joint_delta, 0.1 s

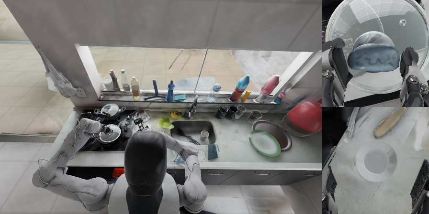R joints -12 -79 15 -90 -33 45 63, 519 90 281, 62 32 -72, 47 -88 0, 99. L joints 10 -14 -34 -107 2 10 -79, 460 349 372, 44 -13 -89, -31 -95 -1, 65. Camera -114 -54 1291, 67 -2 -74, 0 -100 3

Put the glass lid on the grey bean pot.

R499499502501499499501501 L502504498596498427513459
